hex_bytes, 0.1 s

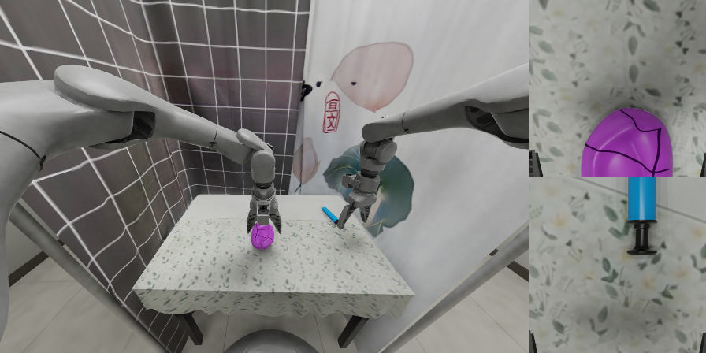R 380 502 483, 1 100 -3, 96 0 29, 119. L -5 501 443, 0 100 8, -100 0 1, 119. Base. Camera 614, 0 48 88, 100 1 0

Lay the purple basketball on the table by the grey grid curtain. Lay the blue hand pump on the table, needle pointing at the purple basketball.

800800800800800800029800800800800800800031841804800
